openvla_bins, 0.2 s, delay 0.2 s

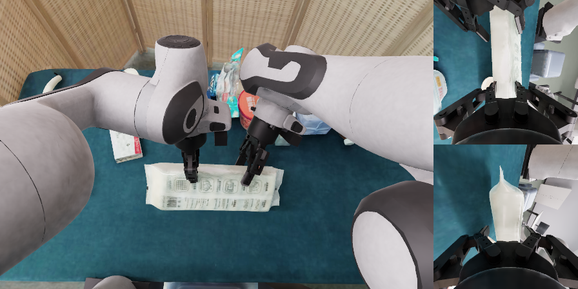R 65 78 705, -39 87 29, 10 35 -93, 85. L -58 62 667, 0 69 73, 5 73 -69, 40. Camera 832, 1 -36 -93

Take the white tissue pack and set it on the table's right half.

128 129 128 127 127 127 255 128 128 128 128 128 128 1
